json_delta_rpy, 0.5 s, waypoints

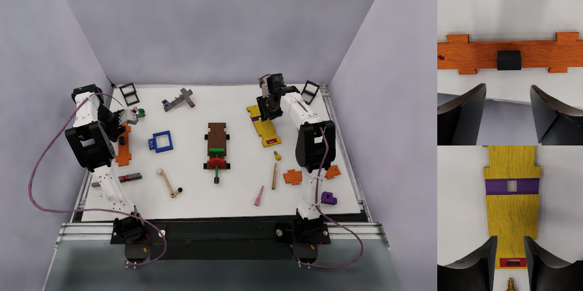R 485 -212 82, 45 13 -88, 29 -96 1, 35. L 406 452 76, 4 -25 -97, -98 -19 0, 58. Camera -184 -1 961, 51 1 -86, 0 -100 -1

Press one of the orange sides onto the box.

{"right": {"grip": 0.38}, "left": {"position": {"x": -0.9, "y": -7.6, "z": -36.8}, "rotation": {"roll": 0.0, "pitch": -0.2, "yaw": 0.4}, "grip": 0.62}}
